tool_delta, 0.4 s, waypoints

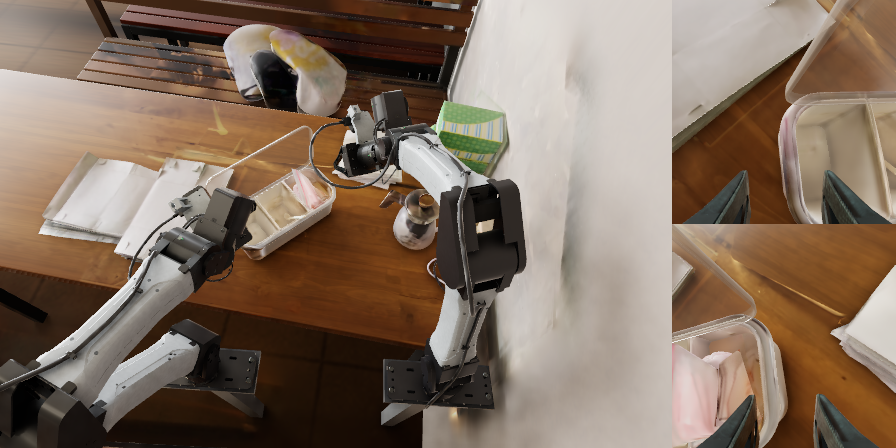R 35 690 576, -54 74 40, 81 32 49, 33. L -211 693 399, -20 74 64, 81 -24 54, 41. Camera 823, 2 86 52, 100 -3 0

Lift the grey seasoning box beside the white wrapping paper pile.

R507491529510505492499 L503502513499511486499
